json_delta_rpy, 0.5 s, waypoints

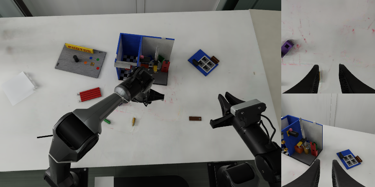R 223 -231 304, 89 26 -37, 28 -96 1, 16. L 295 17 96, 4 -2 -100, -19 -98 1, 27. Camera 4 38 957, 35 -2 -94, -3 -100 1

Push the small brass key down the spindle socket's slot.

{"right": {"position": {"x": -0.1, "y": 0.1, "z": 0.0}, "grip": 0.17}, "left": {"position": {"x": -42.1, "y": 27.4, "z": -21.1}, "rotation": {"roll": 2.2, "pitch": 9.4, "yaw": -0.5}}}
